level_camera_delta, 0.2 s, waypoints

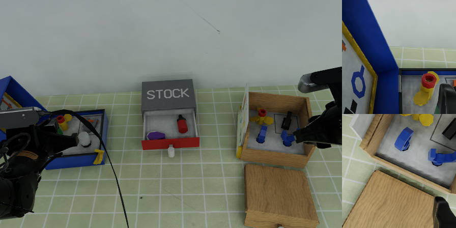R 249 431 329, -12 89 45, 97 0 24, 20. L -275 461 395, -9 35 93, 100 0 9, 9. Camera 581, -3 74 67, 100 4 0

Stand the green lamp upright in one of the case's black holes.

R500499501501500500499 L503491499497495492495
